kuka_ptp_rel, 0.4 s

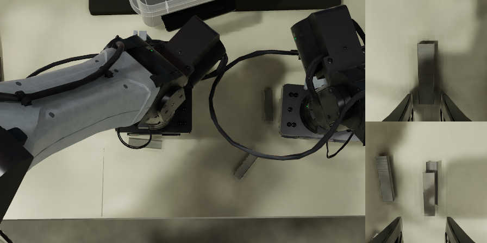R joints 18 75 40 -44 4 22, 225 -168 51, 20 0 -98, -8 -100 -1, 40. L joints -42 98 52 -38 -7 -42, 236 48 14, 16 2 -99, 1 -100 -2, 26. Camera 10 17 713, 30 -1 -95, 1 -100 2

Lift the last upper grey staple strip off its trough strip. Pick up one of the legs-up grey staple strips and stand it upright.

R: PTP_REL {A1 0.30, A2 2.08, A3 -2.66, A4 4.55, A5 0.20, A6 0.27}
R: GRIP(39.7)
L: PTP_REL {A1 0.10, A2 -3.83, A3 0.13, A4 -0.19, A5 0.44, A6 0.07}
L: GRIP(26.5)
